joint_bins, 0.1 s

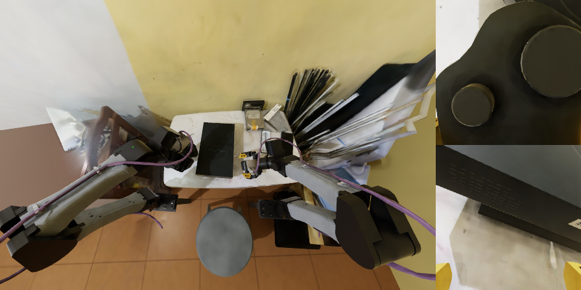R joints 17 79 28 -15 -48 -85, 197 -124 247, 4 79 -62, 92 22 33, 77. L joints -34 66 51 -53 1 1, 210 169 326, 30 -22 -93, -57 -82 0, 81. Camera 27 -24 874, 41 5 -91, 6 -100 -3

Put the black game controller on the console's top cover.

129 122 125 132 128 114 208 111 149 144 127 116 93 208
